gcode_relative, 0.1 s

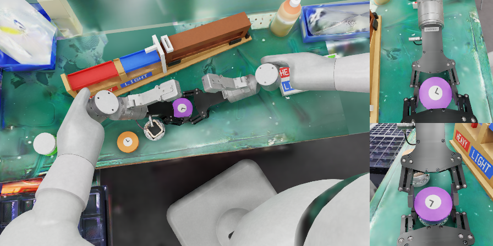R 410 -12 15, 27 88 -40, 96 -29 0, 61. L 414 1 47, -22 -73 -65, -96 29 0, 61. Camera 192 124 948, 19 -12 -97, -53 -85 0

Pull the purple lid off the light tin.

T1 G91 G1 X-0.1 Y-0.2 Z-0.6 A0.0 B0.0 C0.0 S50.2
T2 G91 G1 X0.9 Y0.5 Z8.5 A-0.1 B-0.1 C0.2 S50.0
